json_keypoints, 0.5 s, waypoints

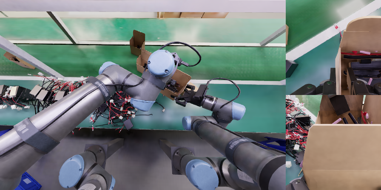R 430 -224 193, 49 76 -42, 84 -54 0, 75. L 477 -152 253, 33 -25 -91, -53 -85 4, 17. Camera 202 -32 748, 33 2 -94, 3 -100 -1
{"right": {"points": [370.8, -315.7, 243.8, 389.6, -198.5, 193.1, 469.7, -250.2, 192.8]}, "left": {"points": [436.7, -121.7, 361.7, 466.8, -167.1, 253.2, 486.3, -135.9, 251.8]}}

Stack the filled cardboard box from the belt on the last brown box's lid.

{"right": {"points": [371.7, -316.6, 244.7, 405.9, -210.0, 193.4, 452.6, -239.5, 193.1]}, "left": {"points": [410.0, -120.7, 429.4, 445.8, -159.4, 321.2, 456.4, -142.5, 320.5]}}
